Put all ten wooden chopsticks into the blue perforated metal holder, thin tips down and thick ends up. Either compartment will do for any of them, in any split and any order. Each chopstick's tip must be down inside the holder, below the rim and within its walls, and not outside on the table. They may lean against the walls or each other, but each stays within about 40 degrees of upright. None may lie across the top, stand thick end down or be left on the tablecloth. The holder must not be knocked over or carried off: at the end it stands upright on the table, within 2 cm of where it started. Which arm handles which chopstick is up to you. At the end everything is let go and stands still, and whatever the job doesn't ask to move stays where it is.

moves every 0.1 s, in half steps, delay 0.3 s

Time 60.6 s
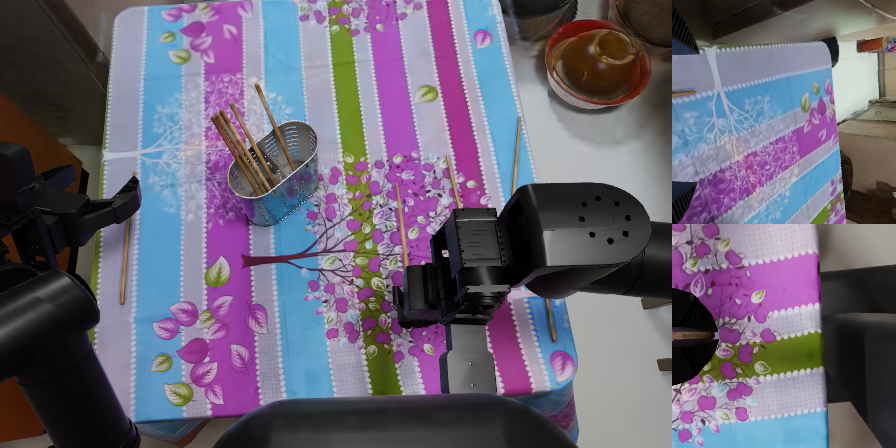C571 R526670274488598486401488502005e617607267 L416665327518560578598496480095e437657214

R450414576481528517496e476476535
R449418574479528517496e472476535
R450420578479528517496
R449424574477526517496
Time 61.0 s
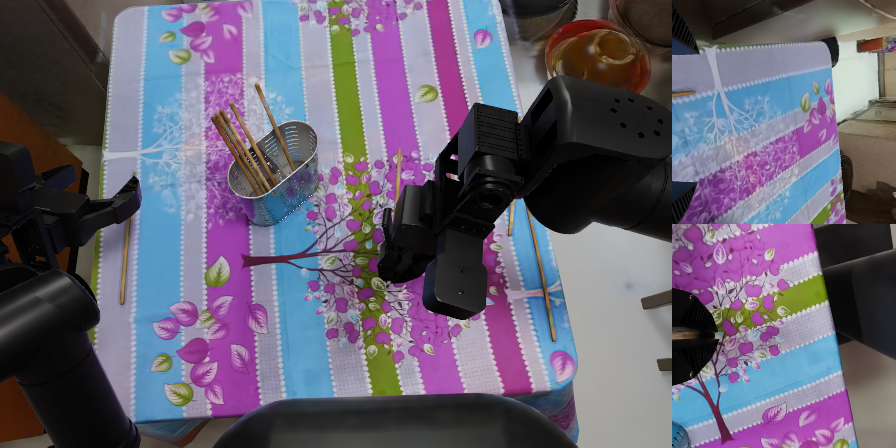C571 R516652287472593475405478523005e614603273 L416665327518560578598496480095e437657214

R451426574477526517496
R451428572475526517496
R451430572475526517496
R451434568475526517496
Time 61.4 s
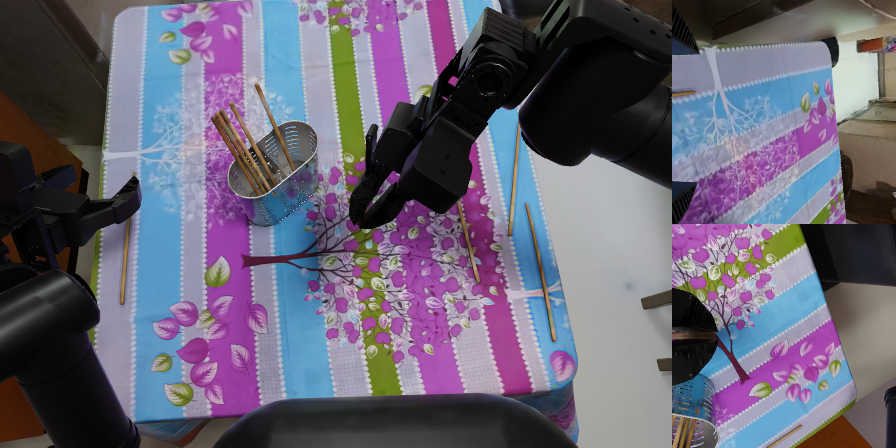C571 R506637301456584467415473545005e607600279 L416665327518560578598496480095e437657214

R453436566475524517496
R455440564473524517496
R455442562473524517496
R457448556473524517496e465490518
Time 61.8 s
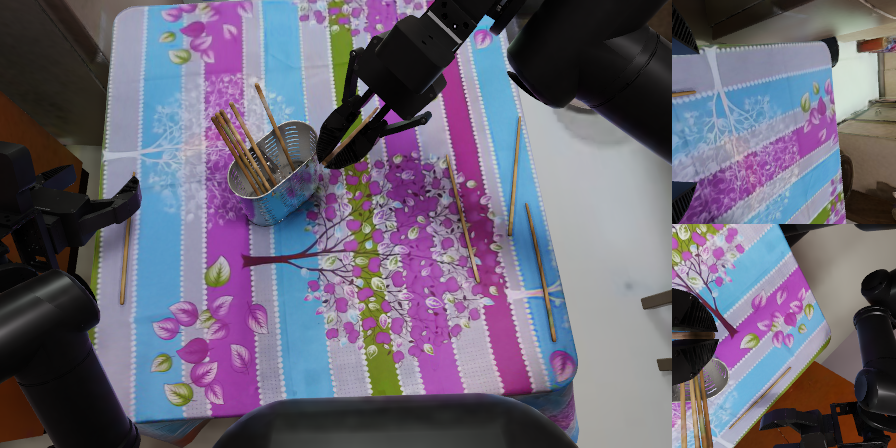C571 R496624314441571461427474564005e599600285 L416665327518560578598496480095e437657214

R460450552473522517496
R466456550471522517496
R464456546471522517496
R468462543471520517496
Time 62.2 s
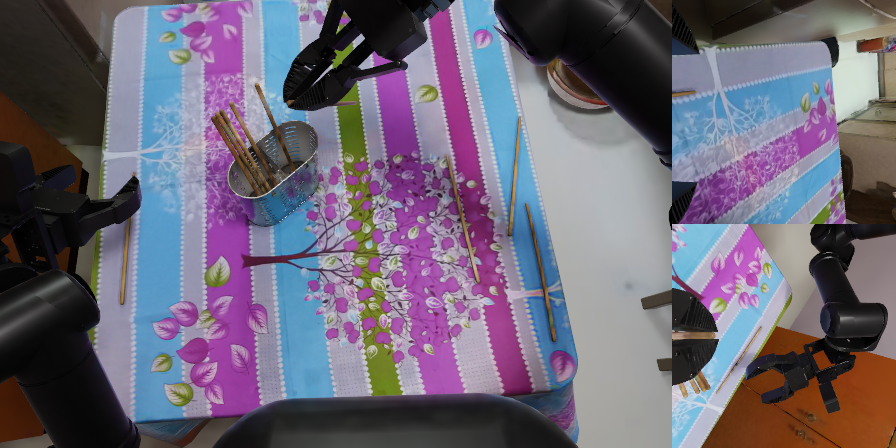C571 R487613325427555460442481579005e591599289 L416665327518560578598496480095e437657214

R470464537471520519496
R474470535469520519496
R477474529469518517496
R479478523469518517496
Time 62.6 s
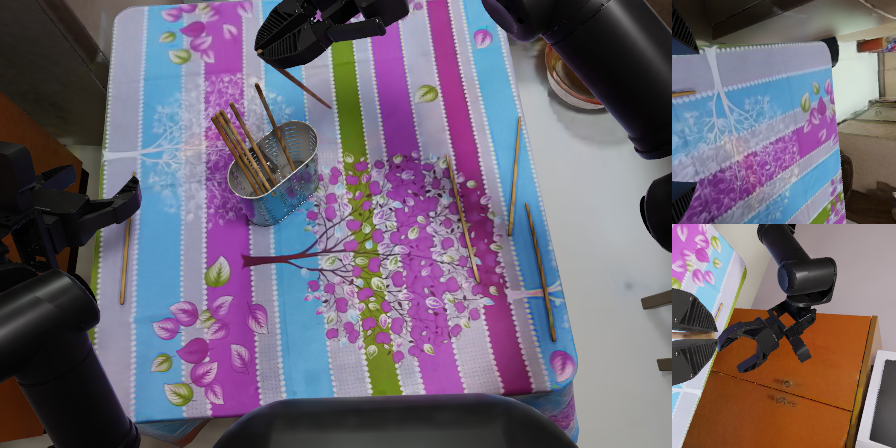C571 R480604333415537462456492590005e585600291 L416665327518560578598496480095e437657214

R481480519469518519496
R487486513475514515496
R490490506481510511496
R496492502490506506496
